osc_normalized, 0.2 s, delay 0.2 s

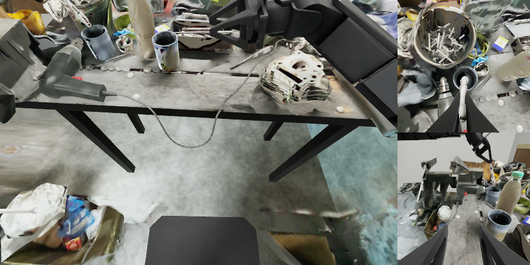R 584 -5 190, -1 99 -14, 100 1 1, 40. L 703 372 218, 64 -13 -76, -21 -98 -1, 7. Base. Camera 214 22 394, 50 1 -87, 2 -100 0

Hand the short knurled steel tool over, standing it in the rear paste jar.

[0.000, 0.000, 0.000, 0.000, 0.000, 0.000, 0.19, 0.018, -0.047, 0.011, -0.001, -0.005, -0.018, 1.00, 0.000, 0.000, 0.000]
